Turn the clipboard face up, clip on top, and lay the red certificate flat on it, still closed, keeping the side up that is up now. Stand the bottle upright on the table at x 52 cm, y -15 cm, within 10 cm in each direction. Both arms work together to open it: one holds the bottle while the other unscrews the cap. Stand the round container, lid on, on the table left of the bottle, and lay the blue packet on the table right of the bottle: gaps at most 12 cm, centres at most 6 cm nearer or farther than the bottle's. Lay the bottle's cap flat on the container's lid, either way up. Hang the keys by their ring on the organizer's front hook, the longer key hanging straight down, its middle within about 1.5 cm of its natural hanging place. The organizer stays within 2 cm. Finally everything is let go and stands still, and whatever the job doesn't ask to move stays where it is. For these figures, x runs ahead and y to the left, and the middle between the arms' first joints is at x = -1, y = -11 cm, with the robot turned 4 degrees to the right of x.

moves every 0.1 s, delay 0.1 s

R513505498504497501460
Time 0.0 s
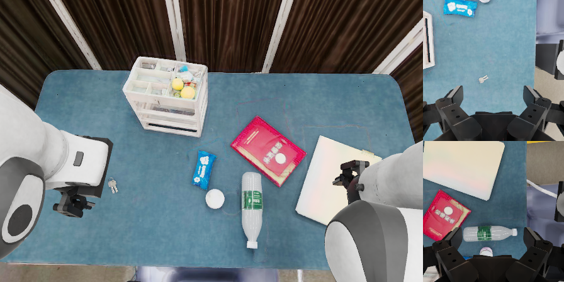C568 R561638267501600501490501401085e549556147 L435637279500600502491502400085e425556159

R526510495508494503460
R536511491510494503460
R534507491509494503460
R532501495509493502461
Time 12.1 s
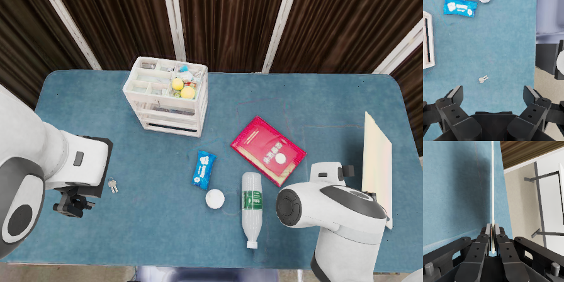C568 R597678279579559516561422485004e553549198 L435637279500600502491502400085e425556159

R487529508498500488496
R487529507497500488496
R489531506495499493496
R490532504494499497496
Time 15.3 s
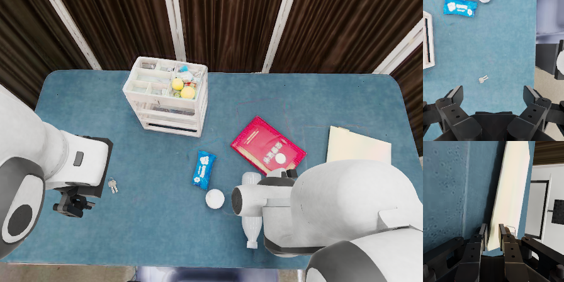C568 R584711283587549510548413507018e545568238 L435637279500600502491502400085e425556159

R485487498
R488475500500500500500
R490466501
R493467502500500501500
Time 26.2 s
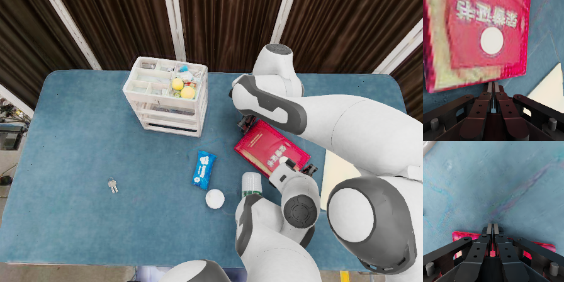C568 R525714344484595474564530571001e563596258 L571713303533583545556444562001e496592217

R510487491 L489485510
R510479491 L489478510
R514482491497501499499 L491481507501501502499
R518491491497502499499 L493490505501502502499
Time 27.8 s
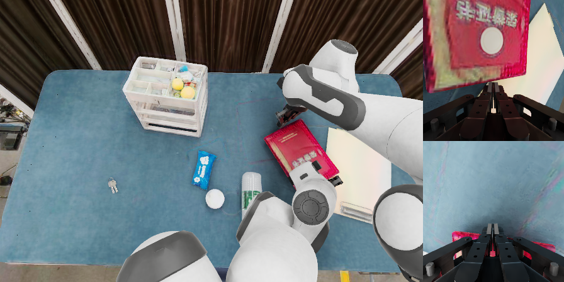C568 R558707346475595483585530543001e576590251 L586706291546583530575445538001e490587227

R536502488496509500499 L508498506502509499499
R535501489497509500499 L508498507502509499499
R534501488497509500499 L508497508502509499499
R534501487497509500499 L509496508502509500499
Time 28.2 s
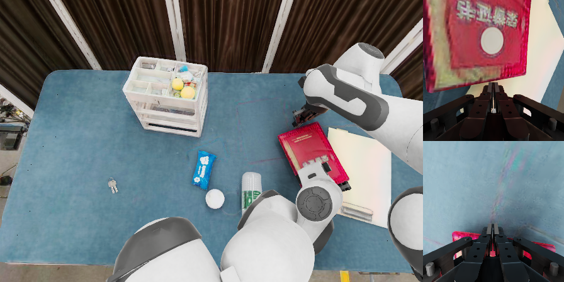C568 R571707346473595486590530530001e581590249 L592707288550583523579445527001e488588231

R535502486496508500499 L509496508501508499499
R534502486496508500499 L510496508501508499499
R533502486496509500499 L509497509502509499499
R533502486497509501499 L510497510502509499499
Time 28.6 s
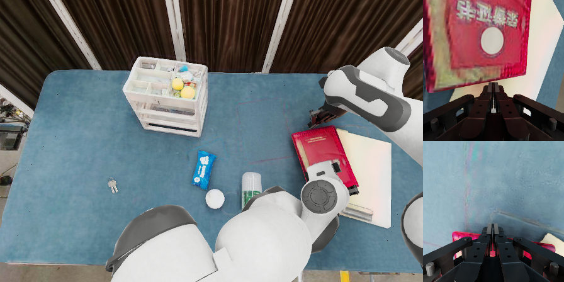C568 R586707345471595491594530516001e586590247 L597707284553584514582445514001e487591236

R533502485497509501499 L511495510502508499499
R532502485497509501499 L511495511502508499499
R532502485496508501499 L511495511503509499499
R531503484496508501499 L511495512502509498499
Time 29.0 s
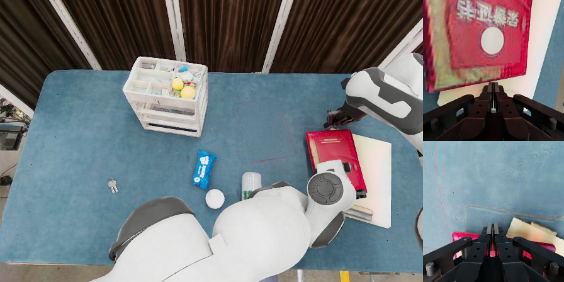C568 R598707344470595495595530504001e590590245 L602707282554584507584445504001e486593239

R531503484496509501499 L512495512502508498499
R530503484496509501499 L513494512502508498499
R530503483497508502499 L514494513503508499499
R530503483497508502499 L513494513502509499499
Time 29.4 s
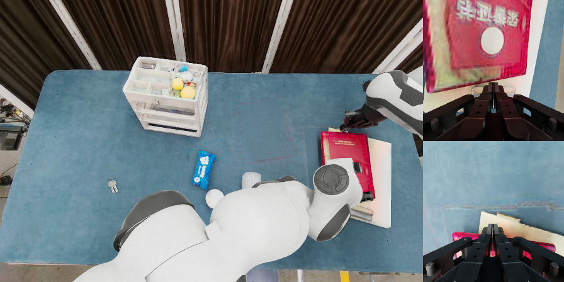C568 R614707342470595500595530489001e594591243 L608707280555584498583445491001e486598242

R527502483497508502499 L512494514502508498499
R521502485496506501499 L511494515502506498499
R511503486496504502499 L508494515503503498499
R508506486496503502499 L507495514503502498499
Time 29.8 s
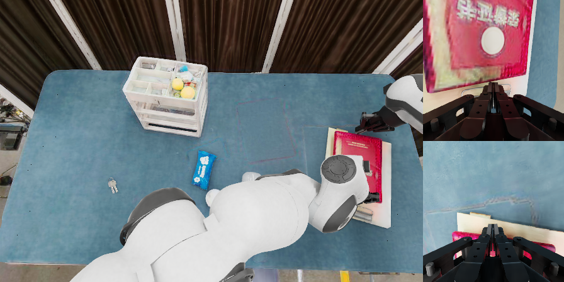C568 R624707340470595503593530479001e597593241 L611708280554584491582445482001e486602244

R508507485496503502499 L506496514503502498499
R506506487497502502499 L505498515503501498499
R500508489497500502499 L504499516503500498499
R496509489496499502499 L502500516503499498499
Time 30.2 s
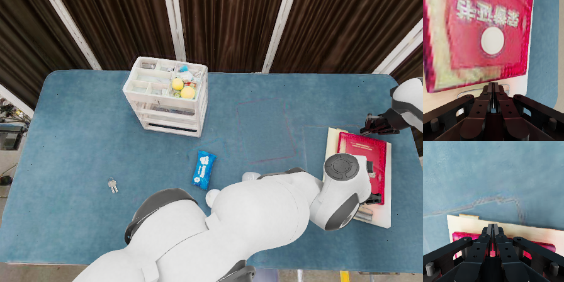C568 R628708339470595505592530475001e598594241 L613709279554584490581445479001e487604245

R495511489496499502499 L502501516502499498499
R497511489497499502499 L502501516503498498499
R497510488497499501499 L502500516503498498499
R497510488496499502499 L502499515503498498499
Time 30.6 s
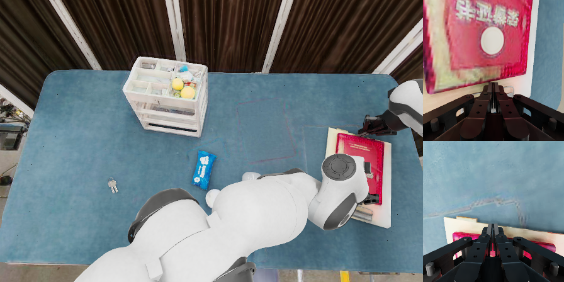C568 R628711340470595505592531475001e599596242 L613712279554583489581445479001e488606245

R496507488496499502499 L502497515503499498499
R497504488496498502499 L502496515503499498499
R496502487496498501499 L501496515503498498499
R496502487496499501499 L501496515503498498499
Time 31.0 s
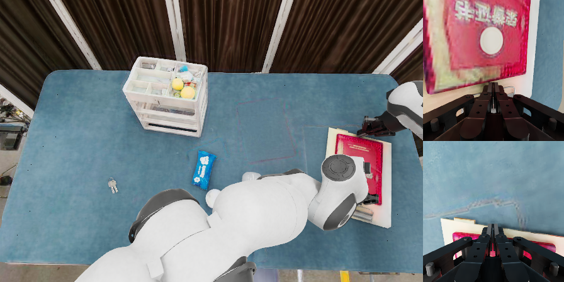C568 R628712340469595505592531475001e599597242 L613712280554583489581445479001e488606245

R496502487496499501499 L501496515503498498499
R497503487496499502499 L501496515503498498499
R497503487496499502499 L501496515503499498499
R497503487496499502499 L501496515503499498499
R496503487497499502499 L501496515503498498499
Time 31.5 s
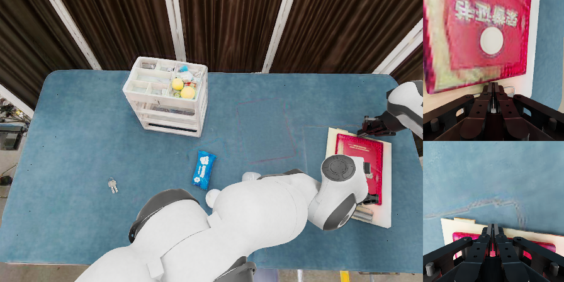C568 R628712340470595504592530475001e599596242 L613712280554583489581445478001e488606245

R496503488497499502499 L501496515503498498499
R497503492497499502499 L500496511503498498499
R498502496496498502499 L499496506503498498499
R499502500496498502499 L498496502503498499499
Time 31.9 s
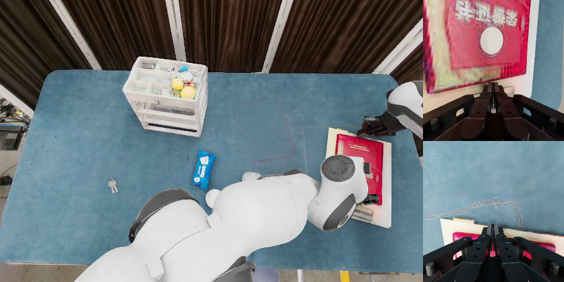C568 R628712340469595504592531475001e599597242 L613712280555583490580444479001e488606245

R500502504497499501499 L497496498
R502501509 L497497494
R502500512 L497497489
R502478508 L497476490
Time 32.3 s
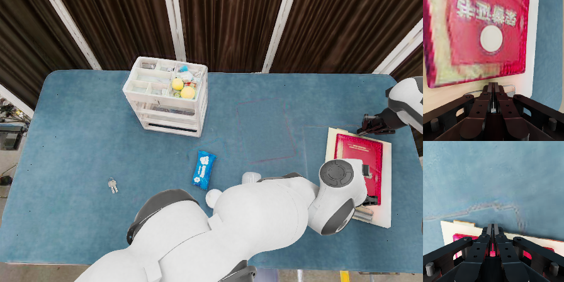C568 R628713342468595501592531475001e599599244 L612712278555583492580445479001e487603244

R501457504 L497453493
R500450490500498497499 L489456498500501501514
R498463480500496495499 L481478501499501503500
R497481473500495494499 L479498504
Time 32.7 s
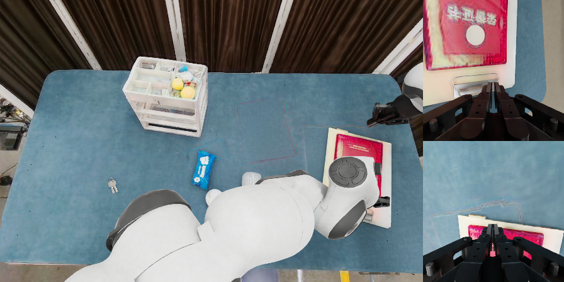C568 R629697342471596501593528477001e596592242 L609698276554583492581445478009e484593242

R499483473501495494499 L481497504501500502494
R499478472501495494499 L481492502501501502492
R498478468501495493499 L477496503501501503495
R498487479500497495499 L484499503
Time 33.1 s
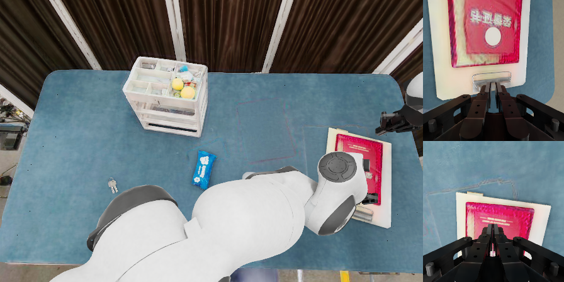C568 R629687329481598500597518484001e591577233 L600698279551586493583449478008e480587242

R499488479500497495499 L485497502500500502504
R500485477500495494499 L483496502501500502500
R499479469501494493499 L477496504501500503500
R497483478501497495499 L483497503
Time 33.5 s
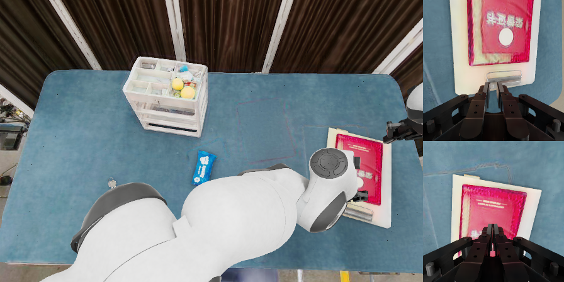C568 R629682321489599499599511489001e586568226 L594698281548587493584451478012e477584242

R498487480501497495499 L485498502500501502500
R500487477500495494499 L483498502500501503500
R500479468500494493499 L477497505501501503500
R498482478500496495499 L484495503
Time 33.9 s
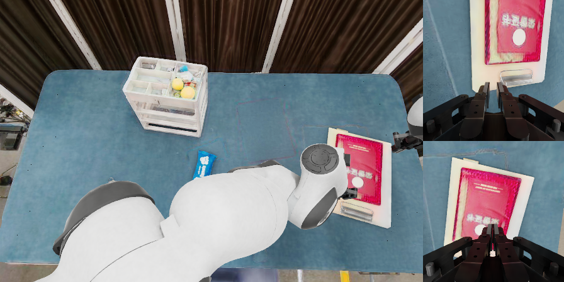C568 R629674309498600499600502496001e579560218 L585697283545589493586455477012e474580242

R499495493 L480497502500500502509
R500504502 L472498505500500504509
R501503502 L462497509501501505509
L463495508501501505500
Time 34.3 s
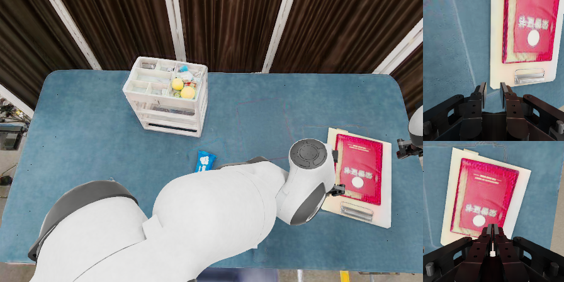C568 R629673307500600500600500498001e576557214 L574697286540591494588460477022e469576241

L466497506501501505507
L465498507501501505505
L464497508502501505507
L464497507502501505500
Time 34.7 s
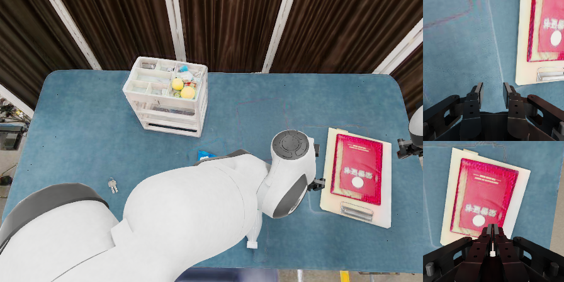C568 R629672307500600500600500498001e576557214 L560697290534594495591466476031e464570239

L465497506501501505507
L465497507501501504500
L464497509501500505507
L465498508501500505500
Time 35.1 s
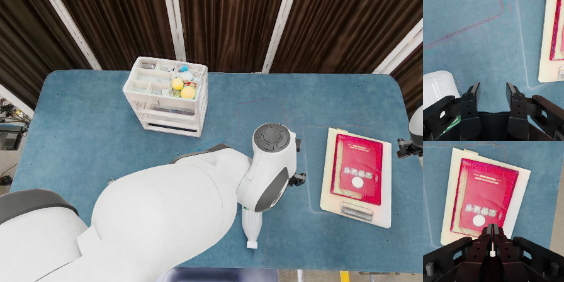C568 R629672307500600499600500498001e576557214 L545696294528596496593472475039e459566237

L466497506501501505507
L465497507501501505500
L463498508501501505507
L465497508501501505500
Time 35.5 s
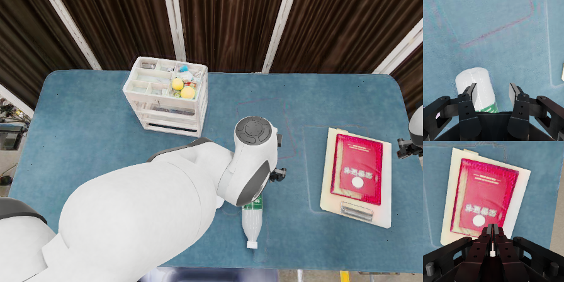C568 R629672307500600499600500498001e576557214 L533696297522598496594478475047e455563235

L466498508501501505506
L465497507501501505500
L465497507502501505507
L464498507502501505505
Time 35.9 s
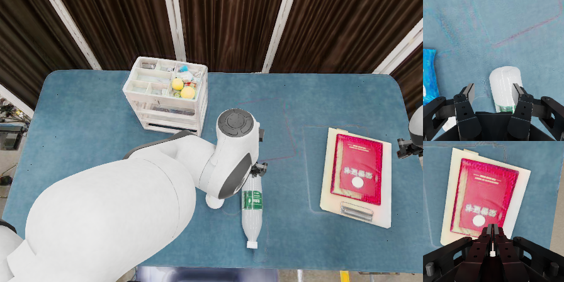C568 R629672307500600499600500498001e576557214 L519695300515599497595485474055e452561233

L465498507501501505507
L465498508501501505500
L465497509501501505507
L467497507501501505500
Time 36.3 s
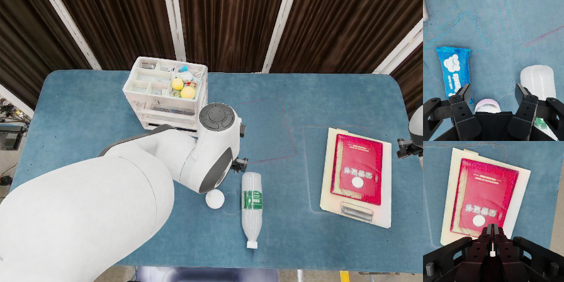C568 R629672307500600499600500498001e576557214 L504695304508600498596492473063e448559231

L480498503
L483499503501500502500
L483499503501500502500
L479499505501501503500
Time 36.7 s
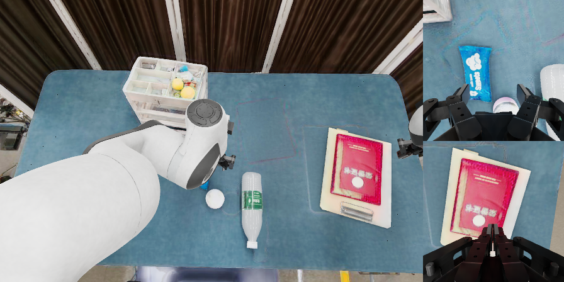C568 R629672307500600499600500498001e576557214 L494695307504600499596496473067e446558231

L486498503
L495504500500501502505
L498507499501500501505
L498509500
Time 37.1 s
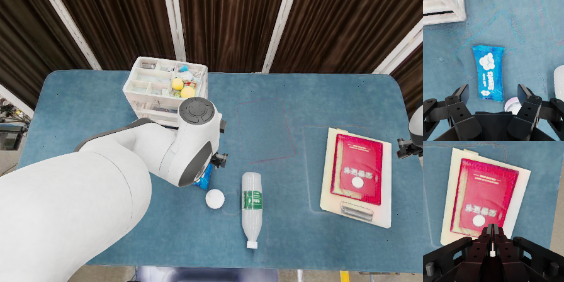C568 R629672307500600499600500498001e576557214 L490696308501600499596499473072e445558231

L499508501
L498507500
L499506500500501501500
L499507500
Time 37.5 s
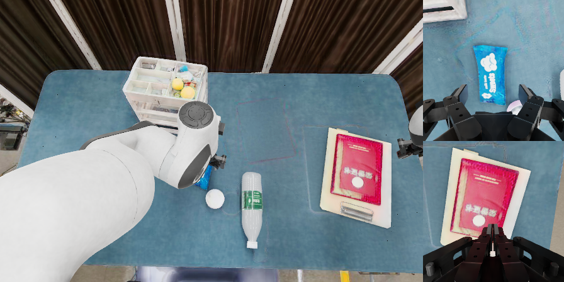C568 R629672307500600499600500498001e576557214 L489700308501600499596499473072e446559233

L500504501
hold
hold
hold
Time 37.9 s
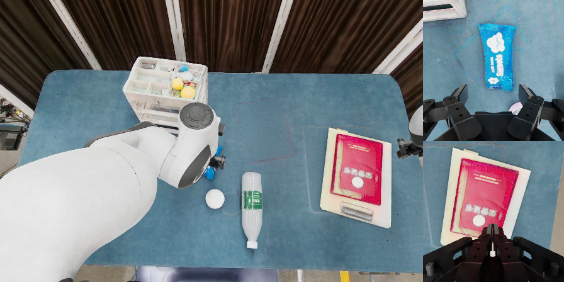C568 R629672307500600499600500498001e576557214 L489701308501600499596499472072e447559234

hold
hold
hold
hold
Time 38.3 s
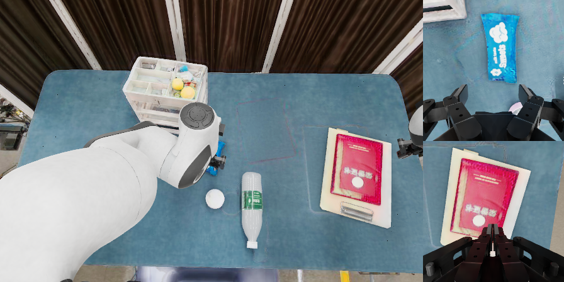C568 R629672307500600499600500498001e576557214 L489701308500600499596499472072e447560235

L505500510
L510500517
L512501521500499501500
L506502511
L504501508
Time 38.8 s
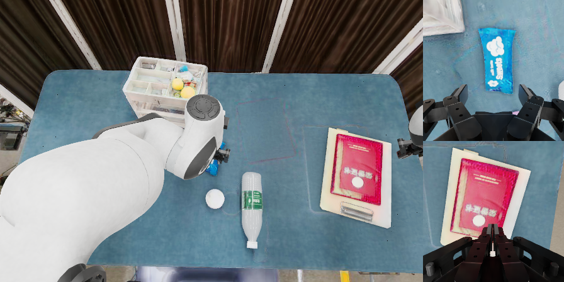C568 R629672307500600499600500498001e576557214 L493701314500600500596500473072e448562237

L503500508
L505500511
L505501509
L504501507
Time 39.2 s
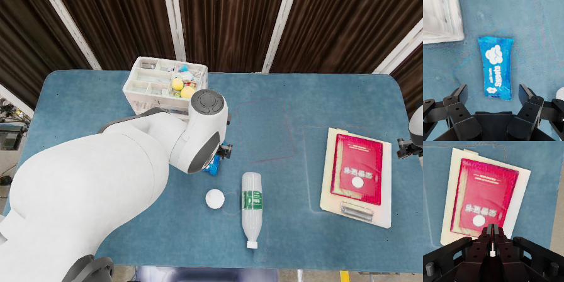C568 R629672307500600499600500498001e576557214 L494700317500600500596500473072e449563239

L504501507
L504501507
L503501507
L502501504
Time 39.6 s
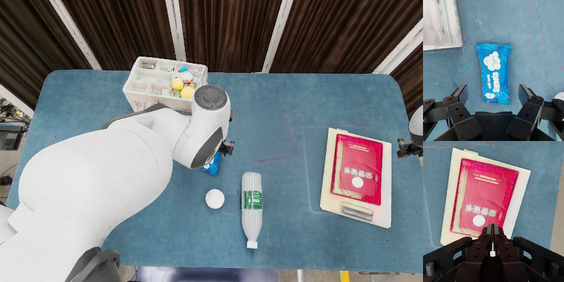C568 R629672307500600499600500498001e576557214 L496700319500600500596500473072e450564240

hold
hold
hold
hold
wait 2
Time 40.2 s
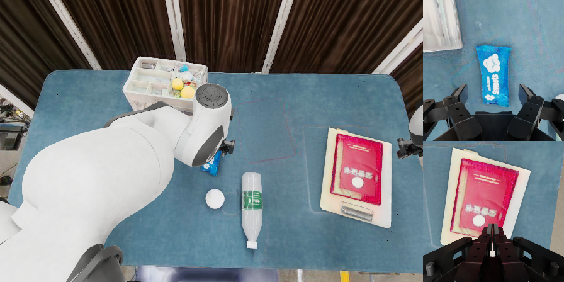C568 R629672307500600499600500498001e576557214 L496701320500600500596500473072e451565241

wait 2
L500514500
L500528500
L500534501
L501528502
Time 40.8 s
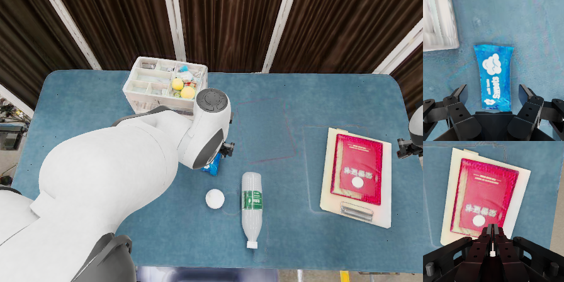C568 R629672307500600499600500498001e576557214 L496710320500600499596500473072e452568244

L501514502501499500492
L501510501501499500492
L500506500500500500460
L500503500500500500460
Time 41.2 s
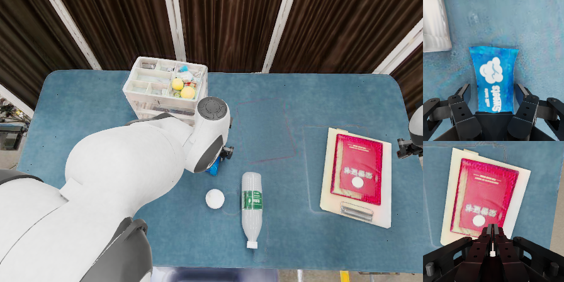C568 R629672307500600499600500498001e576557214 L496715320500600500596500474062e454572247

L500500501500500500460
L500500500500500500460
L500500500500500500460
L500500500500500499460
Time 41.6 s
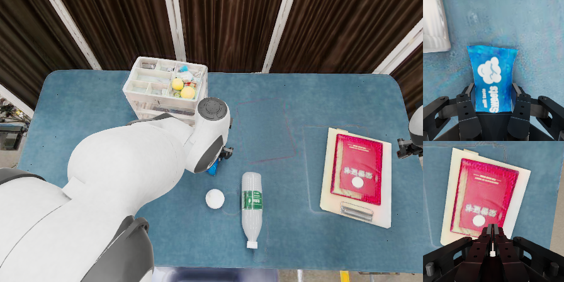C568 R629672307500600499600500498001e576557214 L496715320500600500596500473049e454572247

L502482500500500499460
L504464499
L514466495
L524485492
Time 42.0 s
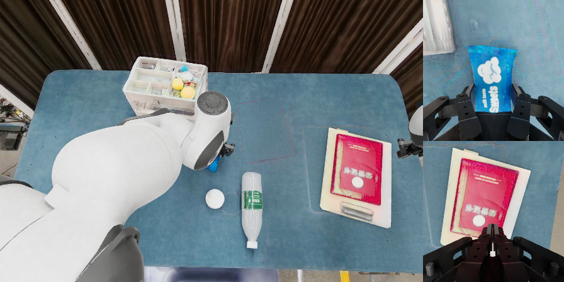C568 R629672307500600499600500498001e576557214 L498704320500600500596500473049e454569245

L532506492
L532505495
L517498499
L512502498
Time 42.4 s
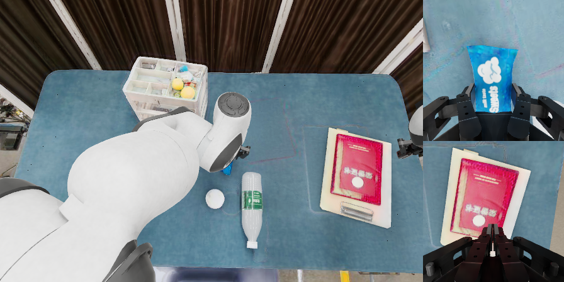C568 R629672307500600499600500498001e576557214 L509706318501600500596499473049e457570243

L512508498
L514508498
L508508499
L499509501
